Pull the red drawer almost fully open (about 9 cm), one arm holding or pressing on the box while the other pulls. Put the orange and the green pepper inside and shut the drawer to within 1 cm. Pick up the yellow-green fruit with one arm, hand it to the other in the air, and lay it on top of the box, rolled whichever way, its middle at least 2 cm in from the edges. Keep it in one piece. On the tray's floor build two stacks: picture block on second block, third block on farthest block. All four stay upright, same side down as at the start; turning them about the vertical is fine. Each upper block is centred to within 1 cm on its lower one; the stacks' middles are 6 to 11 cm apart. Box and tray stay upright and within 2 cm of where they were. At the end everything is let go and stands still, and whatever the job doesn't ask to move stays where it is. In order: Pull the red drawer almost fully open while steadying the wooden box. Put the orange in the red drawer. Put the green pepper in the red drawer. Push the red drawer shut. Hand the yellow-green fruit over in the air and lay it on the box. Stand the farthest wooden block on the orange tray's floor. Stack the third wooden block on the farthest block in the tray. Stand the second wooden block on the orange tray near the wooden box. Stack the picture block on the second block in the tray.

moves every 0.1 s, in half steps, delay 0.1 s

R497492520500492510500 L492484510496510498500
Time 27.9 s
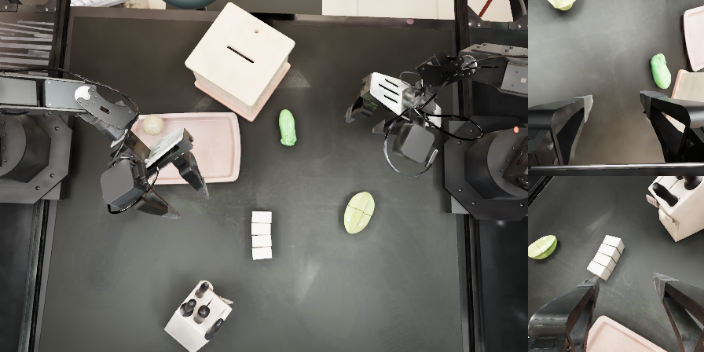C582 R475649261557554439419528449053 L548667300454588485587540472053

R493486542499484518500 L485468520492518498500
R493472584501466528500 L463440545484538496500
R494462618501450536500 L446422566478552495500
R490468638503442540500 L431428584474562493500
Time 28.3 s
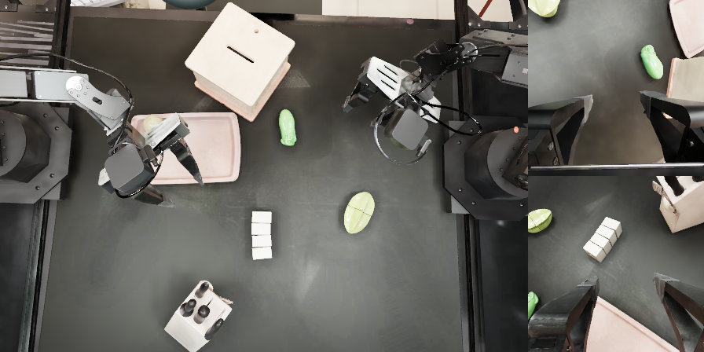C582 R472648272555565448426510434053 L544660306454588486580534451053

R487476646507438540500 L423440594472566493500
R485486651507434536500 L417456603472566493500
R485488651509430532500 L413466607472566495500
R485498651511420528500 L417494605474564495500
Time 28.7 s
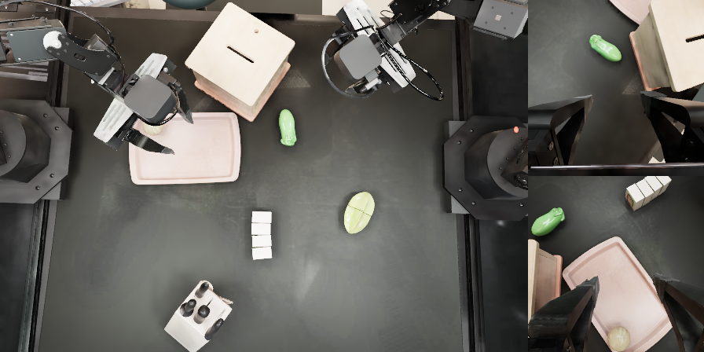C582 R468647296552581472459495409053 L531653322454588488553516417053

R485508649511414526500 L419514601474564495500
R488532638513426518500 L438524578480550497500
R490552630514438510500 L452524558488538498500
R493552600512456504500 L471508533496520502500
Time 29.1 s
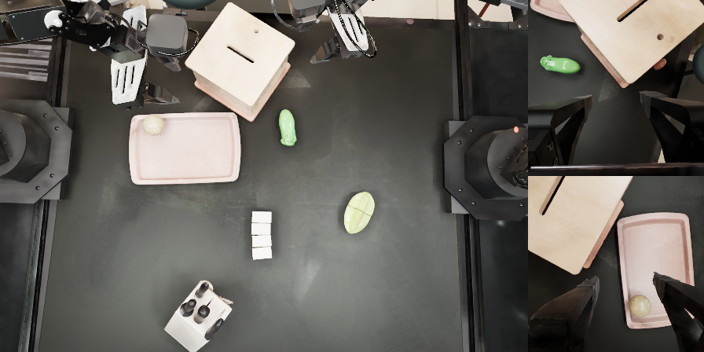C582 R466653318547588500506497400053 L521659335455589489523500403053

R492550572508470504500 L483492519500508504500
R495528542506484502500 L486482512502502506500
R499510524504492500500 L488482510
R500498514 L490480508
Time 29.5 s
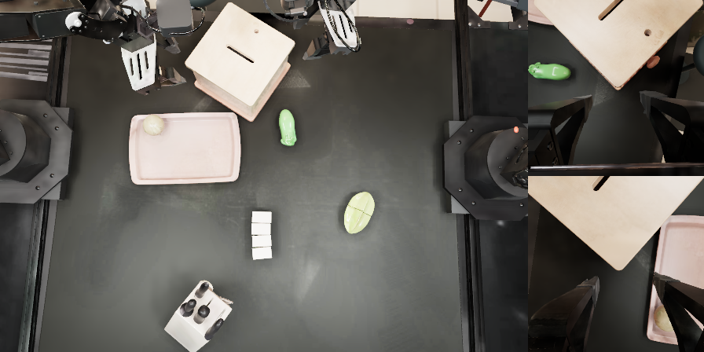C582 R465659326544589508518500402053 L520661337455589490520499402053

R498498512 L490480508
R498496512 L492484506
R498496512 L496488504
R500496510 L498490502
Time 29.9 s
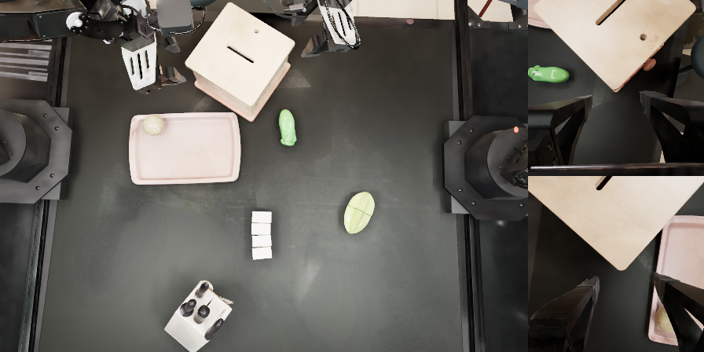C582 R465659327544589509519500402053 L519659337454588490520500402053

R500498506 L498492500
R500498502 L498492500
L498496500
hold
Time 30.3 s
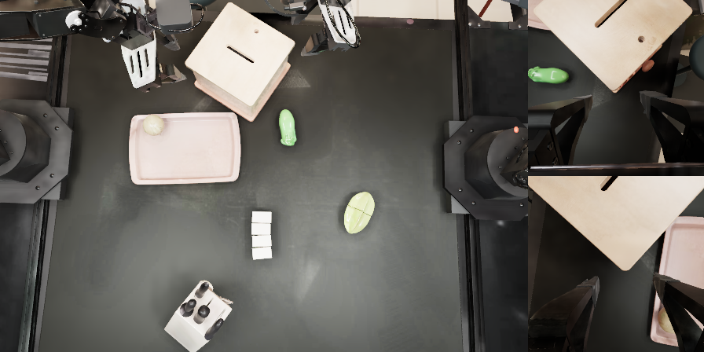C582 R465659327545589509519500402053 L519659338453588491520500402053

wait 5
R510510502 L494514496
R520520503500498498500 L486528494
R526524503 L478536491
R530520501 L476540485496498496500
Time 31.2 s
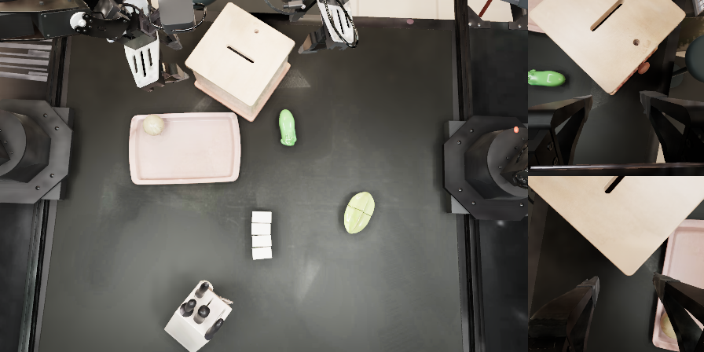C582 R466662328545589510521501402053 L517660339452587493518502402053

R534510499 L471532481496496496500
R536502501 L470520485
R528500501502508498500 L482516485498504496500
R518498503502512498500 L494514486498508496500
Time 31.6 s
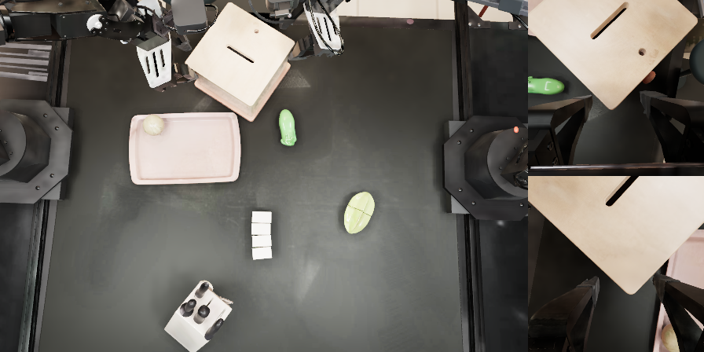C582 R470663329545589509520500402053 L513662337453588492518500402053

R516496513502522498500 L501512478498518498500
R515496522502530498500 L507512470500526498500
R513496528500534498500 L511508462500532498500
R515494530498536498500 L511508460500534498500
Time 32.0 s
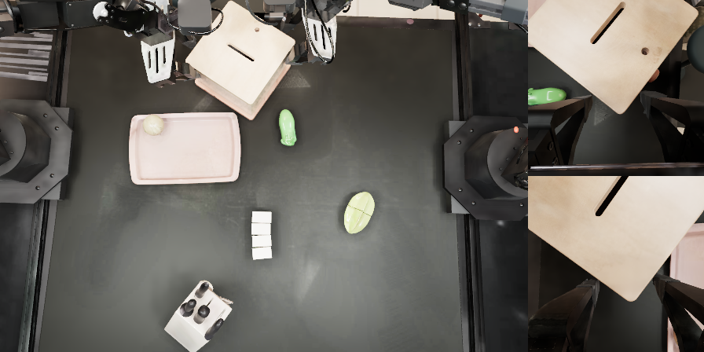C582 R472664331546589502502501400053 L513663335452588499501500400053

R517494531498536498500 L509508456500534498500
R519494529500536498500 L507508454502532498500
R519494525500530498500 L503508458502526498500
R519492523500526498500 L501508462502518498500
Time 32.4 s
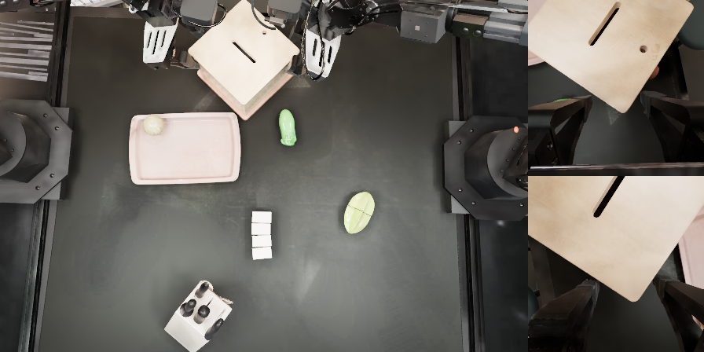C582 R473664335544589491479500402053 L515663330453588510476499403053

R519490517500518496500 L501510468502510496500
R516490511500512496500 L499508472502504498500
R514490506500506496500 L499510476
R512490506 L497510480
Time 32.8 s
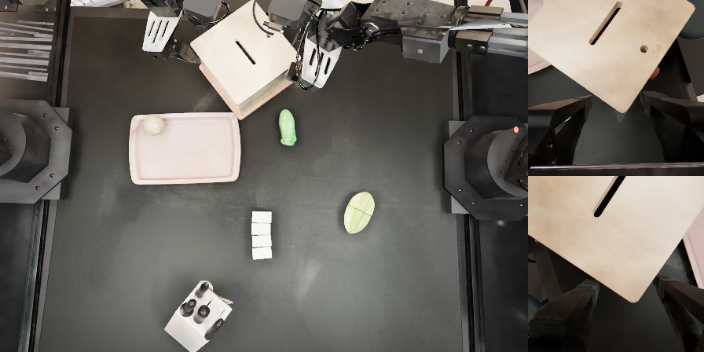C582 R474664337543589487471500404053 L515663328454588515468499405053

R512490504 L497508482
R512490504 L497508482
R512490502 L497508482
R510492500 L498508484
